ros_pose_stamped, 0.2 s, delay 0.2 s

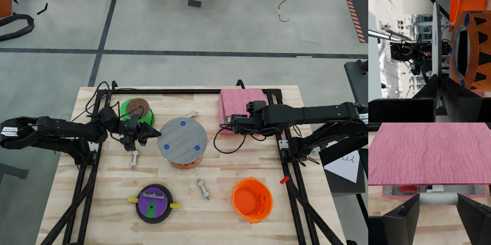R 107 -255 179, 55 -2 -84, -4 -100 0, 40. L 37 114 220, -22 -98 0, 0 0 -100, 4. Camera -254 5 919, 44 1 -90, -1 -100 -2
right_pose: {position: {x: 0.1066, y: -0.2552, z: 0.1789}, orientation: {x: 0.958, y: -0.019, z: 0.287, w: 0.006}}
right_gripper: {position: 0.0400}
left_pose: {position: {x: 0.0372, y: 0.1138, z: 0.2204}, orientation: {x: -0.079, y: -0.703, z: 0.702, w: 0.078}}
left_gripper: {position: 0.0040}

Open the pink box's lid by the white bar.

right_pose: {position: {x: 0.1154, y: -0.2562, z: 0.2004}, orientation: {x: 0.955, y: -0.019, z: 0.297, w: 0.006}}
right_gripper: {position: 0.0000}
left_pose: {position: {x: 0.0164, y: 0.1284, z: 0.2210}, orientation: {x: -0.087, y: -0.702, z: 0.701, w: 0.086}}
left_gripper: {position: 0.0000}
